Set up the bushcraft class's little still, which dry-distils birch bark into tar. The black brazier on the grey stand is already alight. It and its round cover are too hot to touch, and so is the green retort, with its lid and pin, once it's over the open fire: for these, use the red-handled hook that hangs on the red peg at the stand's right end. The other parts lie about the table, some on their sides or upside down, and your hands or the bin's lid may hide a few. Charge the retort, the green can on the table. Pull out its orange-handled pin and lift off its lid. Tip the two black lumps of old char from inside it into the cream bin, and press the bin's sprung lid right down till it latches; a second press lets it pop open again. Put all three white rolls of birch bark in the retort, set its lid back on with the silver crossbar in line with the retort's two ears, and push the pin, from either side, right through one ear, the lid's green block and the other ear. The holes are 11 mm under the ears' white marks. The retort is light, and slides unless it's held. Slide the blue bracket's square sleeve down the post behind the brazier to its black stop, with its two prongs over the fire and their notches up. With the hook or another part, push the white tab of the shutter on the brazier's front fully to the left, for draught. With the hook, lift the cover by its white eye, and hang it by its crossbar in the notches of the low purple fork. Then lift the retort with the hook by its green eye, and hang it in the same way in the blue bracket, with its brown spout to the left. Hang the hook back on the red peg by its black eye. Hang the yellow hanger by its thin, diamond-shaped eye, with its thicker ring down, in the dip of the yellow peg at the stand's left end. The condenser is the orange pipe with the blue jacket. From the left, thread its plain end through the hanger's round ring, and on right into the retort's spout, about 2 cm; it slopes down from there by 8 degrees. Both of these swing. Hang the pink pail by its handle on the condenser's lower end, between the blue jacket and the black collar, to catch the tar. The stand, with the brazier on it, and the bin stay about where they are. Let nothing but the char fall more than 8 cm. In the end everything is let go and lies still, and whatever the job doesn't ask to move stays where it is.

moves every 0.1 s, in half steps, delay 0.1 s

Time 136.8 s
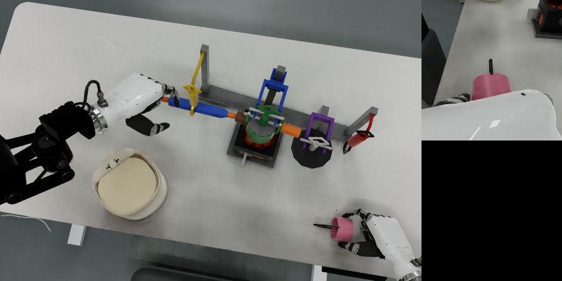C575 R574734263416552519521498598049e598663171 L482695314568571480548478585038e386640265

R500500502500500500491 L506450404488534463500
R502500502500500500491 L508456402488534463500
R502500500500500500491 L511460397488536463500
R500488500 L514472403491534467500
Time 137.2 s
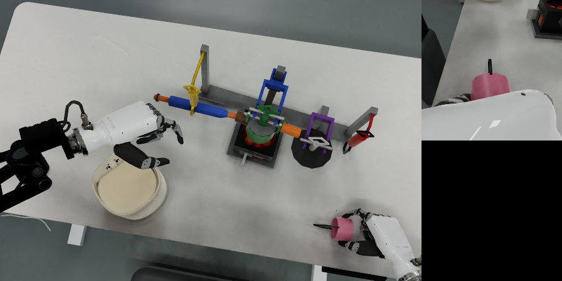C575 R575734263417552519521498598049e598662171 L484685292576547455562469572038e380641259

R500476500 L515480413491530469500
R502462500 L512490433491522477500
R501456496 L509500452494516485500
R501462494 L507500477499508492500
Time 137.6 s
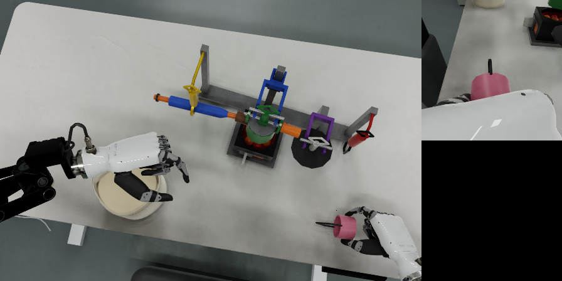C575 R575726264416551520522497598049e599658171 L486682277573531439568461562038e380645258

R501472492 L503502493
R499486494 Le497512494
R499500496 Le497512494
hold
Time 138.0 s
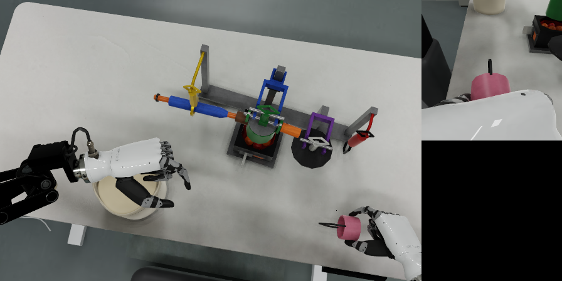C575 R574723263416551519521498598049e600653170 L487682276573531439568460562038e380646258

hold
hold
hold
hold
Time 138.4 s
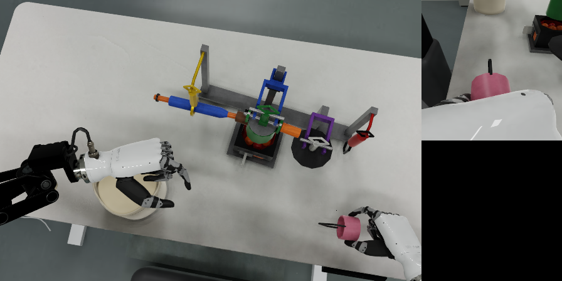C575 R575723263416551519521498598049e600653170 L487682276573531439568460561038e380647258

hold
hold
R484488502495498509490 L516496502498502498500
R468478503492496515490 L533490505
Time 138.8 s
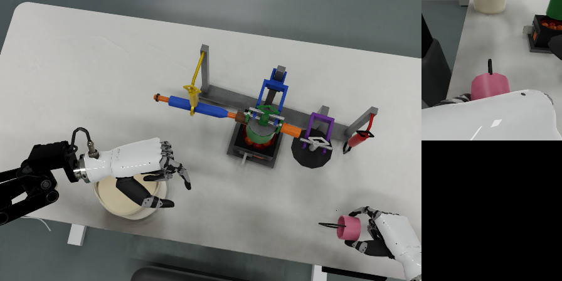C575 R572722263414548517521502598049e601653172 L489682276573530438568461561038e383649260

R447460508488490526490 L562484511499508494533
R433446512483488535490 L581480514498512488533
R419434516482486541490 L590490507496514484515
R409430515480484545490 L591500499496516484500e580566537
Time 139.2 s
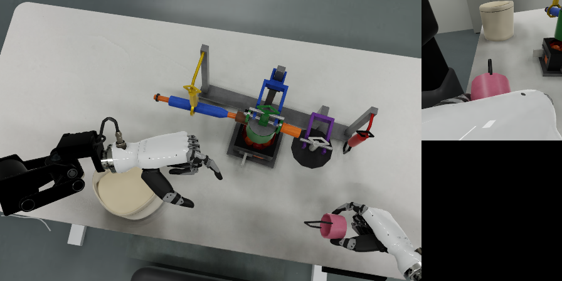C575 R557712264403523504509522597049e602655177 L505680278569523432570456556067e393656267

R406426520482484545490 L572504493496512488500e566558521
R406424522483484547490 L551506492497508490500
R406424520481484547490 L526506496497504496500
R406424520481484547490 L508502499
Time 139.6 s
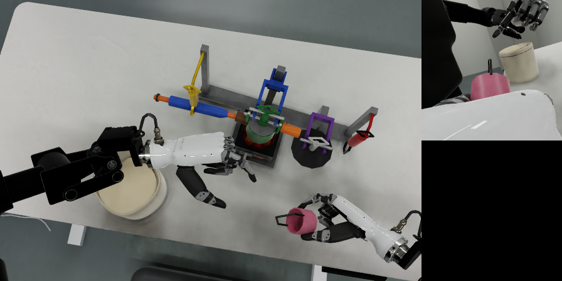C575 R537698266401487493488539591049e603662185 L514681277567518428571454554067e402663270

R414430517484486543490 L500500500
R422436518486488541490e496534553 Le499516490
R441452511490490530490 Le499518490
R459462512495492519490
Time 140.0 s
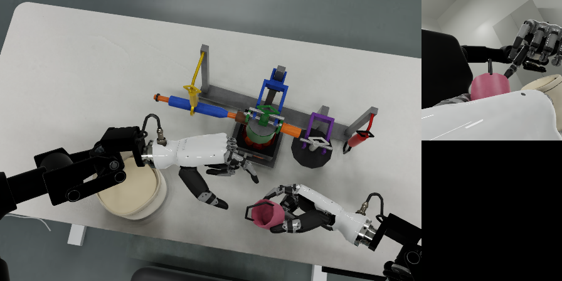C575 R524687268408463488472543586049e602668193 L514681277567518428571454554067e402664270

R479482507498496510490
R492492503
hold
hold
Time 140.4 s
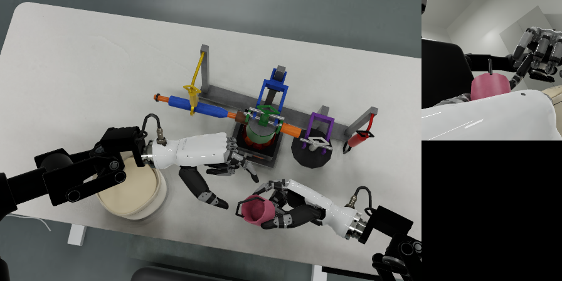C575 R521685269410459487468543584049e602670196 L514681277567518428571454554067e402665269

hold
hold
hold
hold
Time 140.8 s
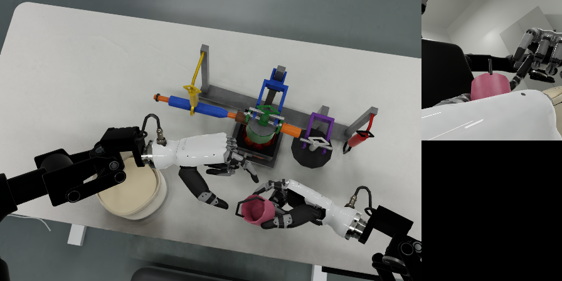C575 R521685269410459487468543585049e602670196 L514681277567518428571454554067e403666269

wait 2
L511502490
L521504479
L524506472500502498500
L522508472
L521506477
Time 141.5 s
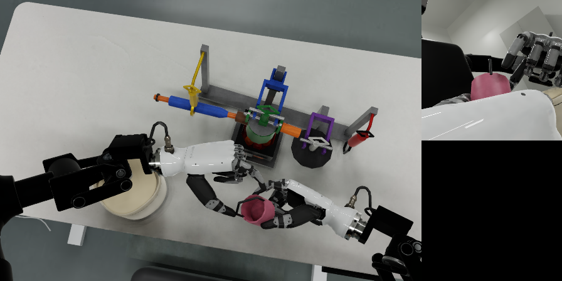C575 R521685269410459487468543585049e602670196 L518682272567518428571454553067e404668269

L519504479e509522493
L510504488500500498462e505518491
L504500497498500498462
L500500502500500500488
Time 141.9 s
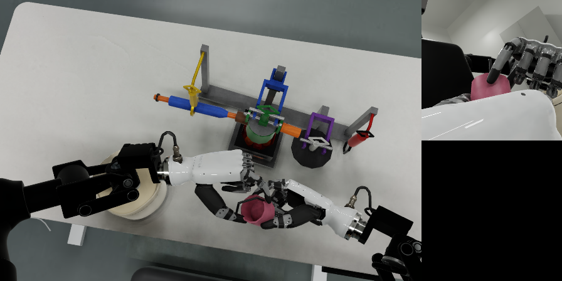C575 R521685269410459487468543585049e602670196 L521683269566517427571453553049e406670268

L500500502500500500491
L500500502500500500491
L500500502500498500491
L500500502
L498500502
L500502502
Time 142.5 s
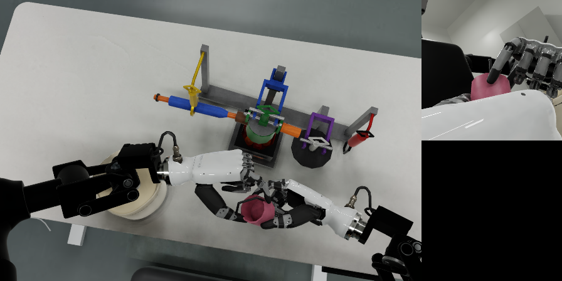C575 R521685269410459487468543585049e602670196 L521683270567517427570453553049e406670268

L500502500
R500500500500500500528
R500500500500500500528
R509508503500500500513
R517518504
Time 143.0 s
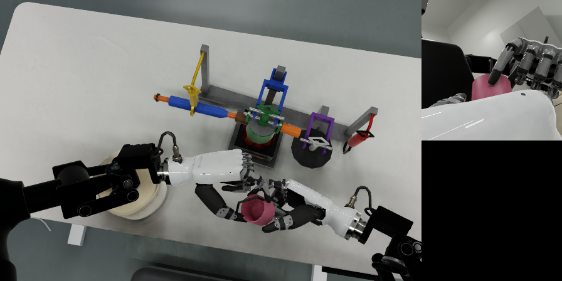C575 R522685269410458487468542585064e601671196 L521683270567517428570453554049e406670268

R527528504
R533534505
R529532506
R523526505
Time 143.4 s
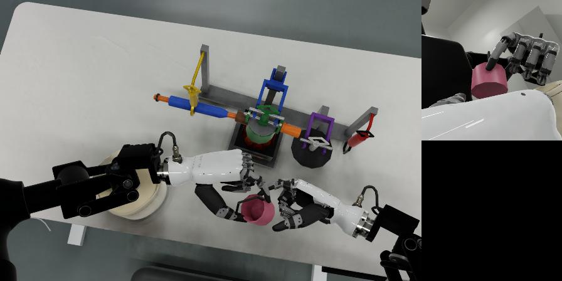C575 R528691270410459487468542585064e601672196 L521683270567517428570453554049e406670268

R510514502e505492505
R502504502e507488505
R504500501
hold
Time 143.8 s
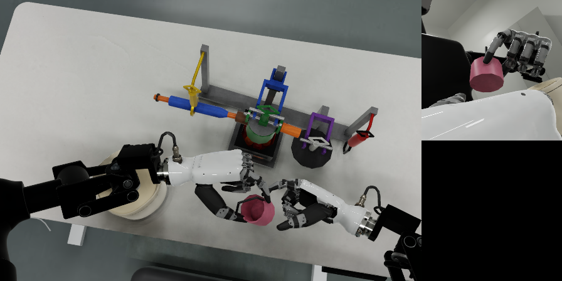C575 R529693270410458487468542585065e601671197 L521683270567517428570453554049e405670268

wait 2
R521500507 L481504509
R541500516500504500500 L462510518500498502490
R573498532502516498500 L435518542497492509490
R596500536499524496500 L415518555498488510490
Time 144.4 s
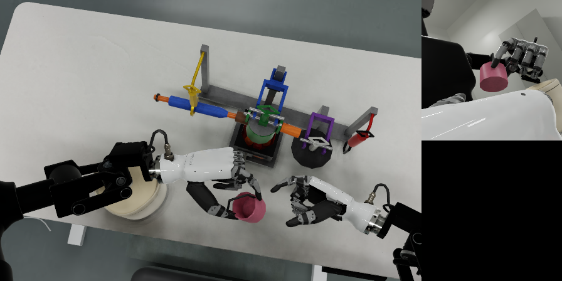C575 R540692275409459493474542587065e603668196 L511685275568519429570456556049e399667266

R613506540499540492500e521446477 L403522571498482514490
R622506543499550492500e519438467 L400524577497480519490
R628506542498552488500 L399524584497478521490
R626506542499552490500 L401526585497476521490e455474470
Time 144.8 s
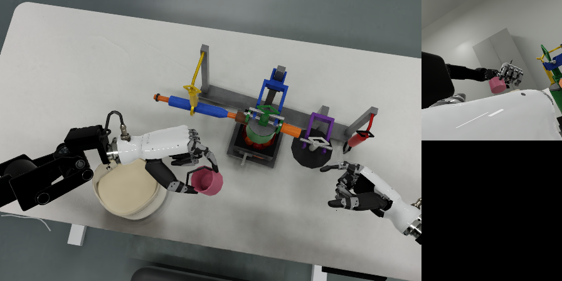C575 R562692284410463521504542591065e605661192 L493690288574526437567465565049e389661262

R616508535497542492500 L404530587497474523490e463480471
R608508533497532494500 L406534587497472523490
R581504528499518496500 L410540588498472525490
R558500524500508498500 L412544588496472525490
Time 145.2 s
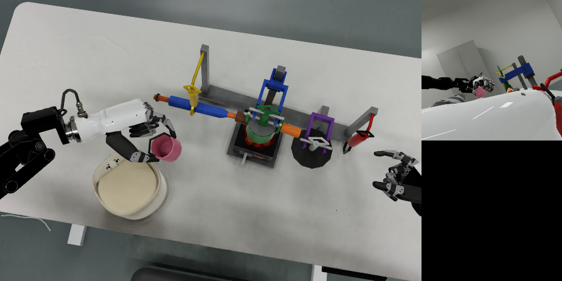C575 R585693291416467543528542586065e605658190 L471699308579539453557479579049e383656258

R526498514 L420548589496470525490
R505500505 L426554590496470527490
R498502500 L441564590496472527490
R498504498 L453572590496470527490
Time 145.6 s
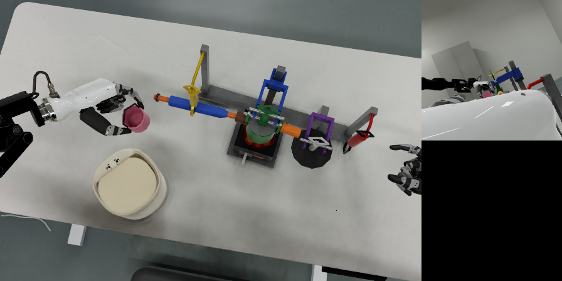C575 R587692293416467544529542586065e605659192 L457710325579552468543490590049e385656260

R498504498 L495574574497474521490
L531572562498480516490
L551546533498490510490
L555522514
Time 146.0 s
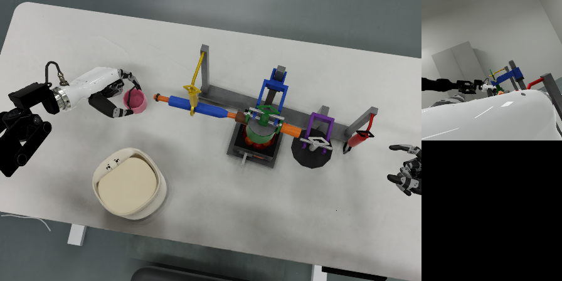C575 R587692293416467544529542586065e605659192 L460724338575562478530497595049e392661265

L531506505
L512500502
L501498504
hold
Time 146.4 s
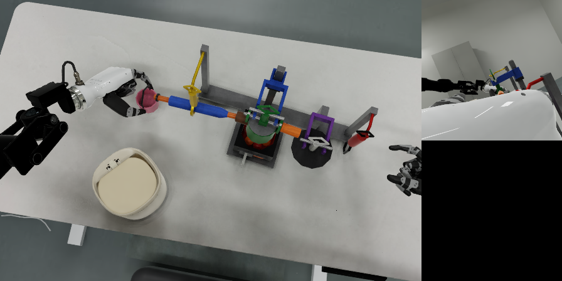C575 R587693293416467544529542586065e605659192 L464725338575562478530497595049e395663266

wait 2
L512498498
L523496495502498500490
L535494489
L536496487
L536498487
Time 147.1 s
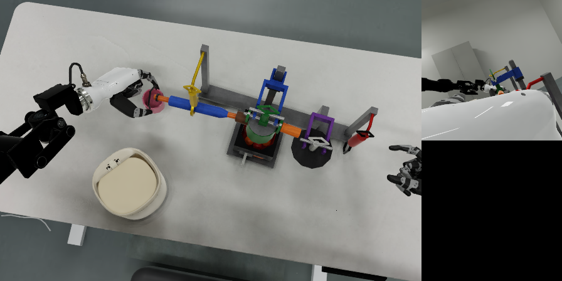C575 R587693293416467544529542586065e605659192 L469724337575563480529496596049e396663267

L537498488
L525506492
L514514496
L504518497
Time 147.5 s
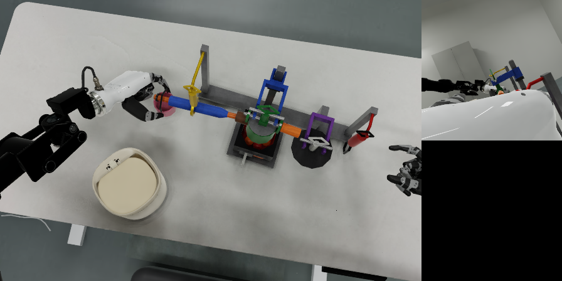C575 R587693293416467544529542586065e605659192 L474725336575562480529496596049e397664267

L502518498
L500510498500500498528
L500504498500500498528
L500502498498500500513
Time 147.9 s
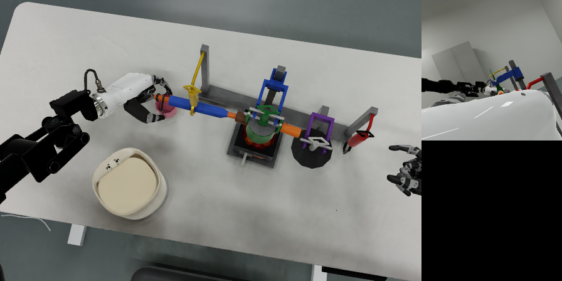C575 R587693293416467544529542586065e605659192 L475727335576562480529496596063e398665267

hold
hold
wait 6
R503486504 L485498506
R505472509 L471498510
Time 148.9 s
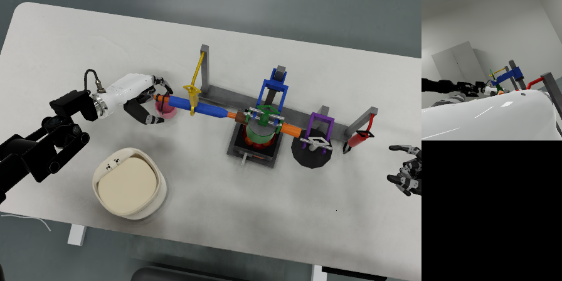C575 R587692293417467544528543586065e605658192 L474727335576562479530497595063e398665267

R508460511 L452498517
R508458513 L444496518
R505474507 L440486519
R505488503 L442474519
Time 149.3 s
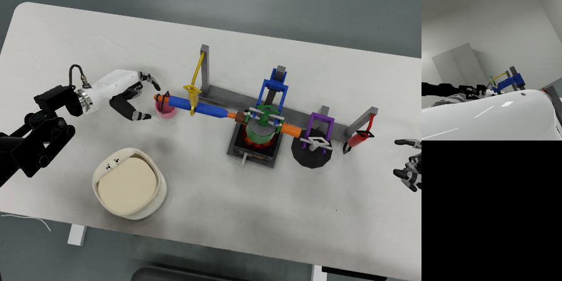C575 R588686294416467544528542586065e606656192 L464726338576562478530497595063e396663266

R502494502 L452472515
R502494502 L461476512
R504496501 L479486507
R505496503 L491496505
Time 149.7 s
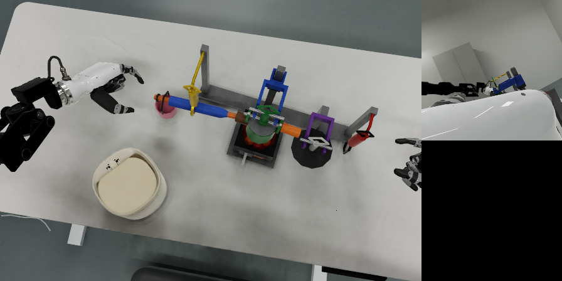C575 R588686294416467543528542586065e606656192 L457722340576562479529497596063e393661266

R504498501
R502498502
hold
hold
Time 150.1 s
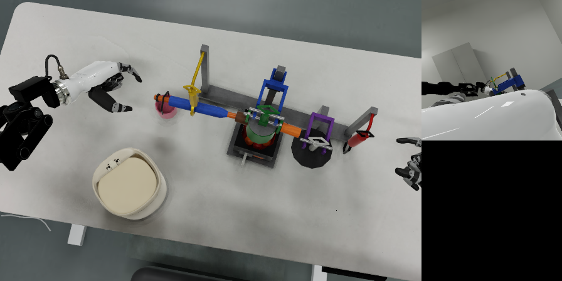C575 R588686295416467544528542586065e606656192 L457722340576562479529497596063e393660266

hold
hold
hold
hold
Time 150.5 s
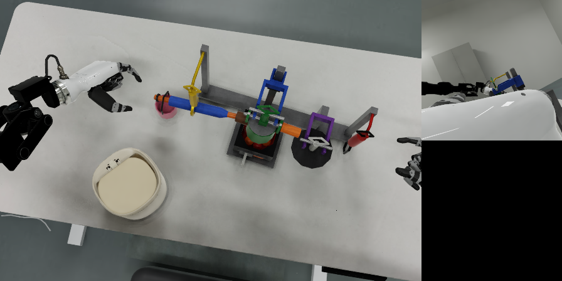C575 R588686295416467544529542586065e606656192 L457722340576562479529497596063e393660266

hold
hold
hold
hold
